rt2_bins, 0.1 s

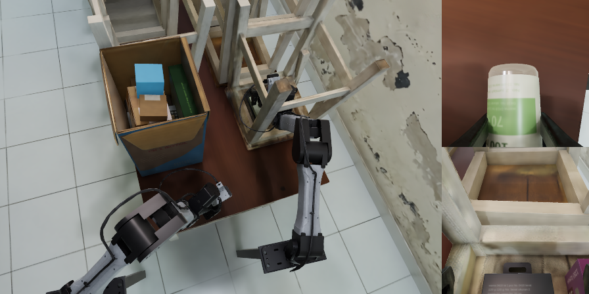R 659 -392 148, 91 13 -41, 14 -99 -1, 97. L 236 -116 57, 23 -55 -80, -92 -39 0, 35. Camera 61 13 1082, 35 -17 -92, -19 -97 11

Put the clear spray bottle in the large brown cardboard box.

0 128 128 128 128 128 128 0 128 128 130 128 128 128 177
